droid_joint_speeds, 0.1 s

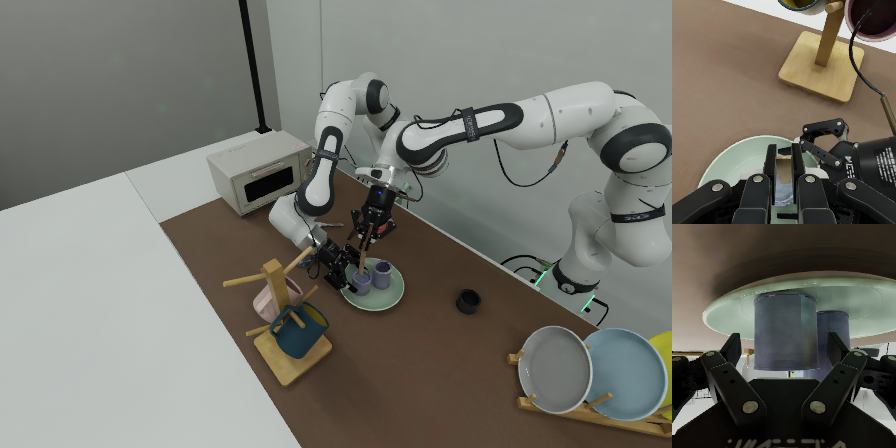R joints 4 39 18 -95 51 115 57, 555 -10 44, -32 76 -56, -92 -38 1, 81. L joints -34 16 -23 -103 59 119 -105, 550 -12 193, 66 26 -71, 38 -92 2, 14. Camera 993 370 787, -49 -56 -66, -75 66 0

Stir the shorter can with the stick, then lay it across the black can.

[0.00, 0.00, 0.00, -0.01, 0.00, 0.00, 0.00, 0.07, 0.34, -0.54, -0.04, -0.01, -1.22, -0.09, 0.92, 0.99]
